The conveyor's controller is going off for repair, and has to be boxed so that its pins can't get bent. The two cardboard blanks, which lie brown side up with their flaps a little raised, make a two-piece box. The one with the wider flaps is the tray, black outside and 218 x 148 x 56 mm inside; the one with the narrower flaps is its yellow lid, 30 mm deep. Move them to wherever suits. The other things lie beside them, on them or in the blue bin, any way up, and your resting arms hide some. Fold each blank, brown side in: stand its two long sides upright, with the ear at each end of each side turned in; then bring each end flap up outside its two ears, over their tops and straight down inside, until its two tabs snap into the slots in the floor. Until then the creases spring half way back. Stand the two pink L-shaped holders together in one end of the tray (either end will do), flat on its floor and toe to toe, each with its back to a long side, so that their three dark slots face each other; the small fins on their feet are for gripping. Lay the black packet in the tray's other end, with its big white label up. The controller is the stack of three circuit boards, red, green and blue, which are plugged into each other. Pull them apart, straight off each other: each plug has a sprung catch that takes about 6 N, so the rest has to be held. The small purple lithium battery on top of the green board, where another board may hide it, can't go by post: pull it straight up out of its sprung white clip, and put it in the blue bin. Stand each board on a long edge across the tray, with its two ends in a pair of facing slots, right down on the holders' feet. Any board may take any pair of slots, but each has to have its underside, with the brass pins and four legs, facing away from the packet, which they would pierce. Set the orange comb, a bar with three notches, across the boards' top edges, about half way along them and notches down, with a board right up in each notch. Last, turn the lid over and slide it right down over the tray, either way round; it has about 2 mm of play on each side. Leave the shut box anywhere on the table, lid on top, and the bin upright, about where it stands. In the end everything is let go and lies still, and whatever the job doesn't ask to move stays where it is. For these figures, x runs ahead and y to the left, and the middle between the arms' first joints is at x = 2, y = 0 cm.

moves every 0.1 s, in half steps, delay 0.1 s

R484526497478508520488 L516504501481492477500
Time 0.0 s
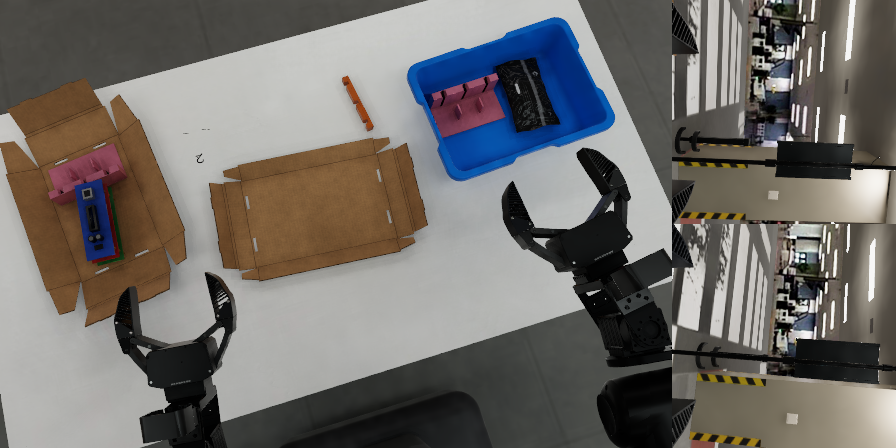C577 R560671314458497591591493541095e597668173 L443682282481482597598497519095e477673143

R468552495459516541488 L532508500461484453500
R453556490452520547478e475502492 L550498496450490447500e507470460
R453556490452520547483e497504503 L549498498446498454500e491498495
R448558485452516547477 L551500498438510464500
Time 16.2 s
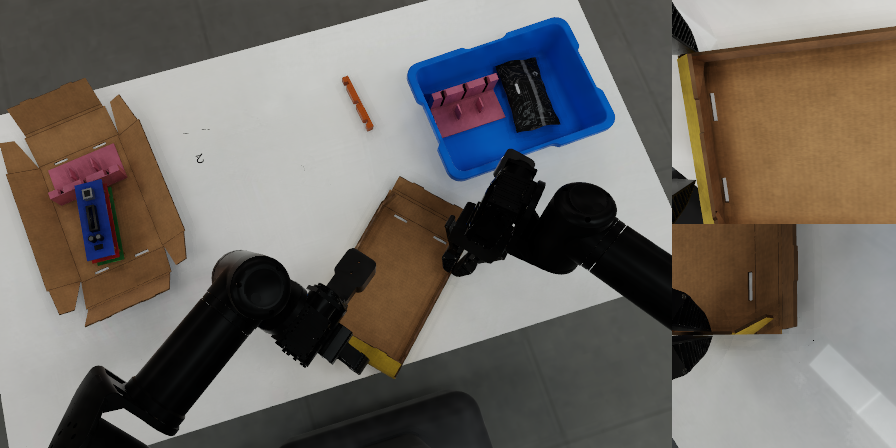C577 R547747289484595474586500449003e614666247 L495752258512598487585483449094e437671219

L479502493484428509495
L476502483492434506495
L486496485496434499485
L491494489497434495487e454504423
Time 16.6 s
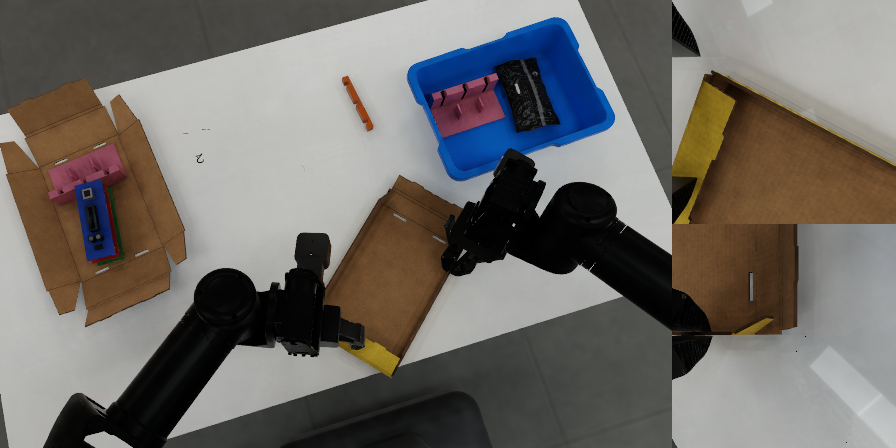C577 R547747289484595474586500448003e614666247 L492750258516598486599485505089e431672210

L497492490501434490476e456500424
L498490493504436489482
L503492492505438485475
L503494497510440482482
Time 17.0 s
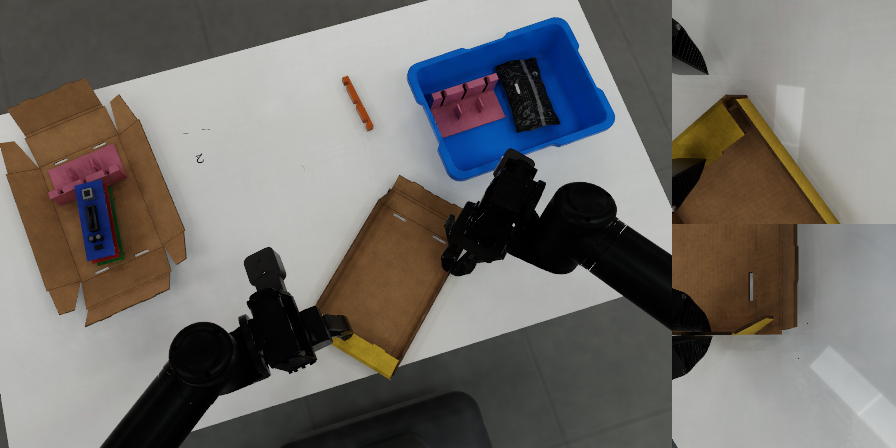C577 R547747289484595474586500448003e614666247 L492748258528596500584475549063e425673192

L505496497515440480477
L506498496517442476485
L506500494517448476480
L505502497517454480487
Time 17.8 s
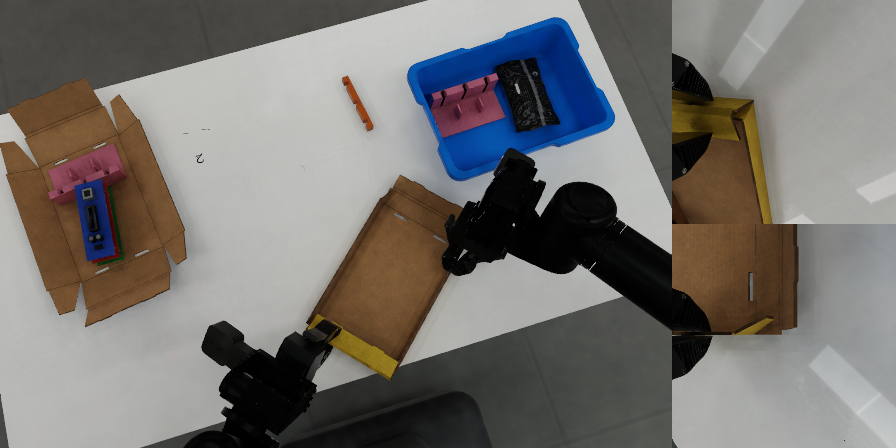C577 R547747289484595474586500449003e614666247 L494748261536587535538453579025e430675169

L505504504471506524494
L505506504473506525500
L504506501476504521494
L503506499477502518495
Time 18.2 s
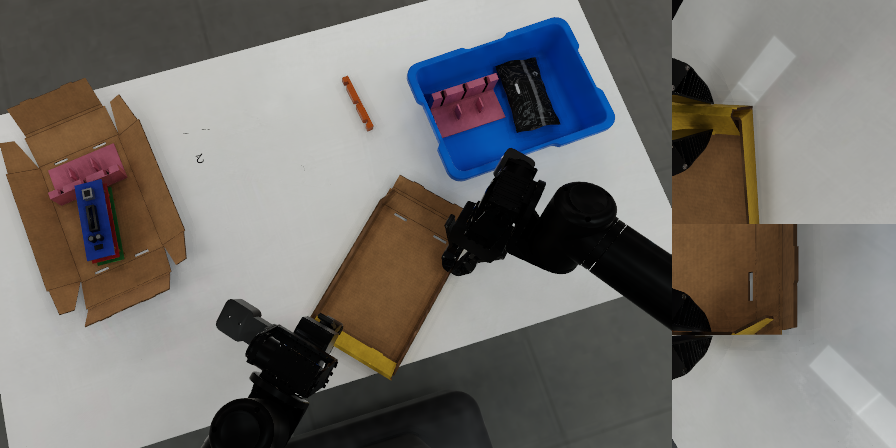C577 R547747289484595474586500449003e614666247 L494748261522596517547474585021e437680177

L503508499477502518490
L501508496477502518490
L500508494482502515483e488492566
L497508490485502512485e450472585
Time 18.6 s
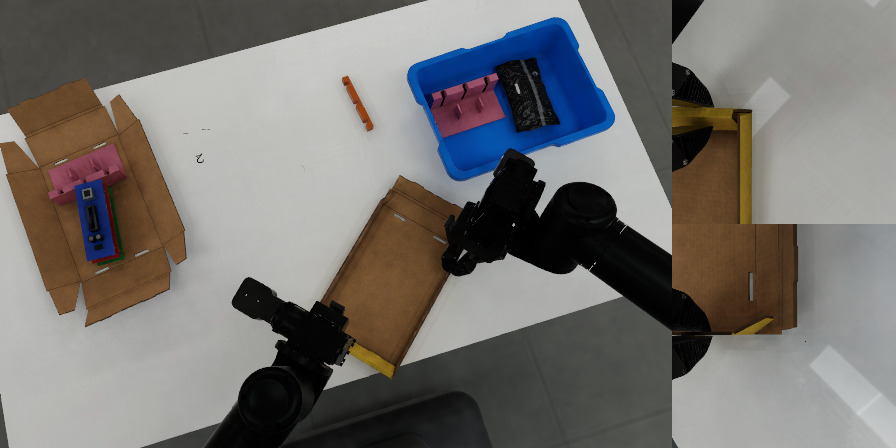C577 R547747289484595474586500449003e614666247 L495749260509600500549496587010e441682189

L495504496493504508491
L496502501499502504493
L496504499500500500493
L497504497500500500493
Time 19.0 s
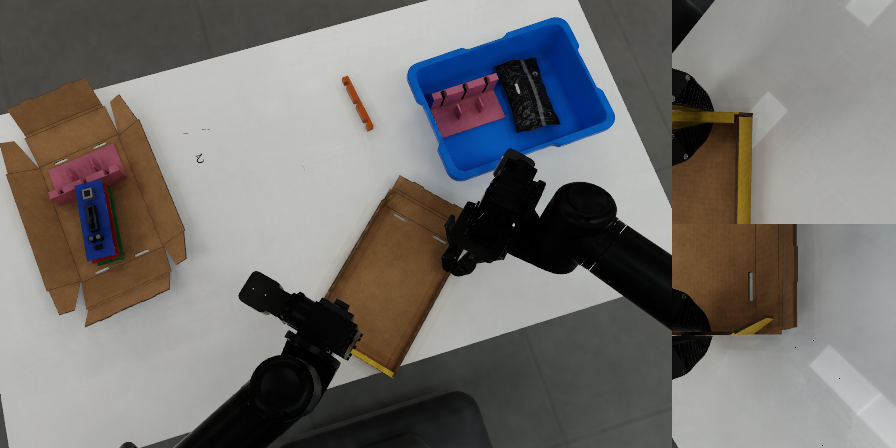C577 R547747289484595474586500449003e614666247 L494749260506600497551499586009e436679197

L497504497
L497504497
L497502497
L497502497
L497502497
L499502497
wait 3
R500500500500500500516
R500500500500500500516 L500500500
R502462501501498498513
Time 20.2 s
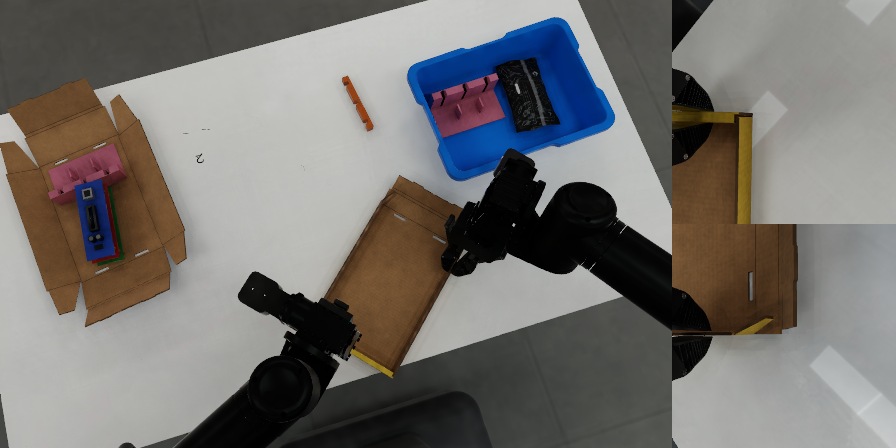C577 R547747289484595474586500448008e615665248 L494749260506600497551499586009e436679197

R504424499501498498506e538458519 Le484488522
R510434478511476499496e552444520 Le480484527
R520466454520452496500
R517490430520444496494 L488496511499514502493
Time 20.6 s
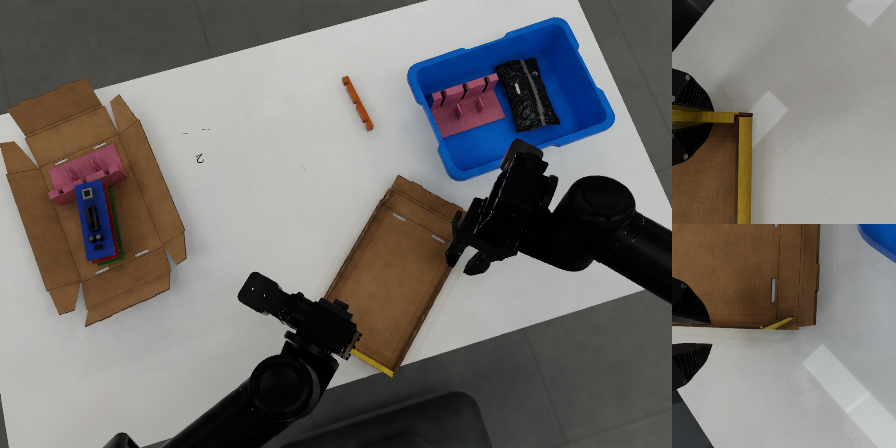C577 R549736287488597477591501458015e621659250 L494749260506600497550499586009e433677200

R518498428520446498500 L476492521500528500493
R519502426518444498495e535462495 L466492537502534501493e455458552
R519502426518444496500e532464498 L466492543502536501493e458452562
R519502431520444496491 L467492548504540501493
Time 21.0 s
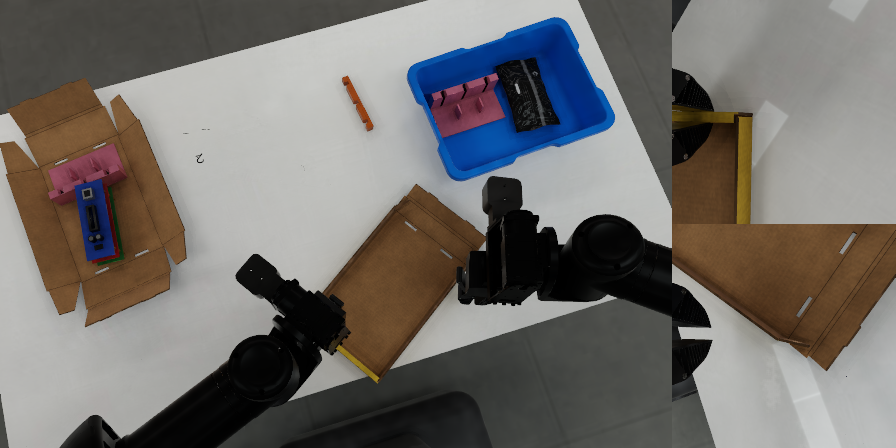C577 R553736274497599490600503497008e628652248 L490749263506600494566500575009e428672206

R516502427520446498494 L473492548502540501493
R510500451510468497500 L478492547502538501493
R502498475500490500500 L483492549503538499493
L488492549503538499493e499456565
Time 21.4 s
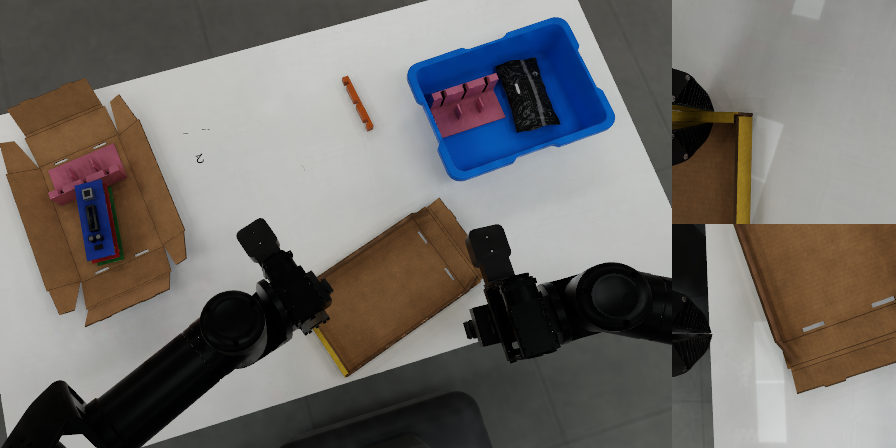C577 R555736263500600500597500525000e632649246 L484749271503600493587501550009e424664217

L489492551502538501493e504454569
L488496547504536501493
L495500540502530501493
L498500525502516501493
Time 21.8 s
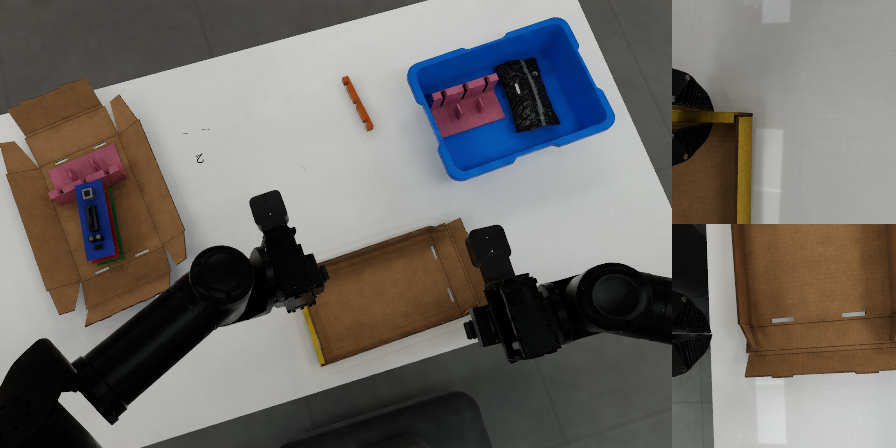C577 R555736263500600500597500525000e632648246 L482749278502600493595500530009e425658226

Re501492509 L500498513
Re501492509 L501498504
L501498504
L501498504
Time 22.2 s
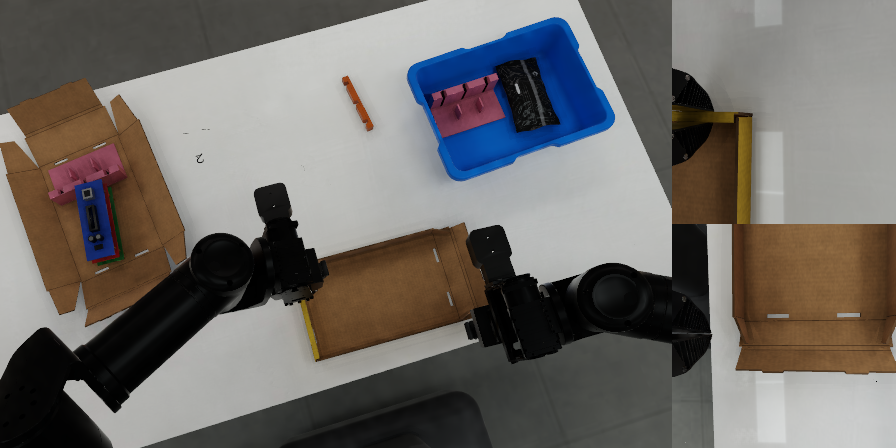C577 R555736263500600500597500526000e633648247 L481749280502600493597500526009e426657229

L501498504
L501498504
L501498504
L501498504
L501498504
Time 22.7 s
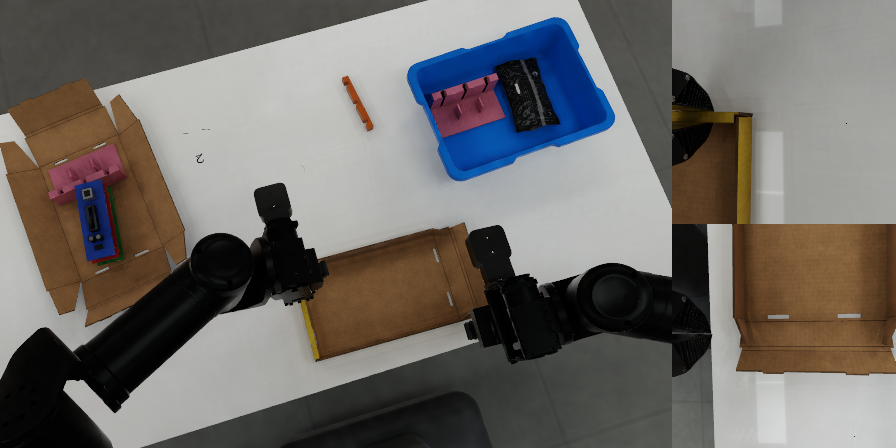C577 R555736263500600500597500526000e632648247 L481749280502600493597500526009e426657229

L501498504
R504532501 L501498504
R505564504 L501498504
R504568512 L501498504
R499554523 L501498504
